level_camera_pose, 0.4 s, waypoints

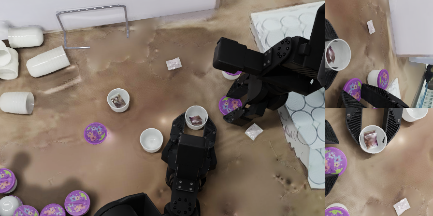R 142 790 338, -33 94 7, 19 0 98, 46. L 67 810 309, 17 42 89, 98 0 -19, 41. Camera 828, 0 92 39, 100 0 0
R536698335467594507519500598046 L517702327517542589598500481041

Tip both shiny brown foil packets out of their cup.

R537702335467594506519500598043 L517702327517542589598500481038
